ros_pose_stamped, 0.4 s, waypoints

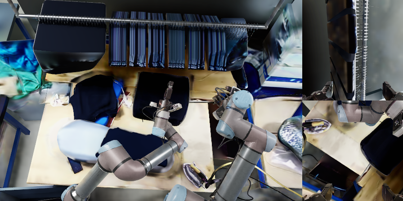R 503 -398 578, 27 -2 -96, 80 57 21, 87. L 726 -164 475, 89 -24 38, -39 -1 92, 88. Camera -10 -1 1738, 44 -3 -90, -1 -100 3
right_pose: {position: {x: 0.5032, y: -0.3977, z: 0.5775}, orientation: {x: 0.462, y: 0.876, z: 0.056, w: 0.126}}
right_gripper: {position: 0.0871}
left_pose: {position: {x: 0.7256, y: -0.1641, z: 0.4755}, orientation: {x: 0.461, y: 0.313, z: 0.539, w: 0.631}}
left_gripper: {position: 0.0876}

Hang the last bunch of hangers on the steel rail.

finished: true
